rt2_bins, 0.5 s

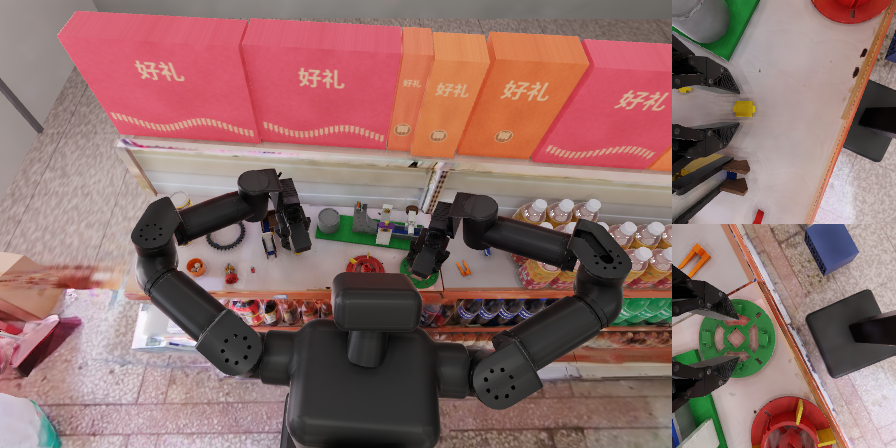R 358 -181 31, -1 1 -100, 37 93 0, 48. L 413 208 18, 0 0 -100, -40 92 0, 38. Camera -167 46 1088, 53 3 -85, 8 -100 1

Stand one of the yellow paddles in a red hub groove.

0 128 128 128 128 128 128 134 128 128 124 128 128 128 161
